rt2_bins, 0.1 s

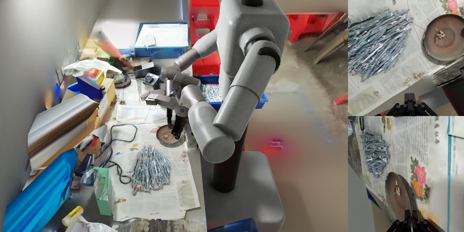R 280 -37 19, 0 83 -56, 0 -56 -83, 3. L 245 145 126, 10 -4 -99, -42 -91 -1, 0. Camera 262 1018 1003, 0 -75 -66, -100 0 0

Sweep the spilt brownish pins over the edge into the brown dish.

0 128 128 132 128 128 128 255 128 128 128 128 128 128 254
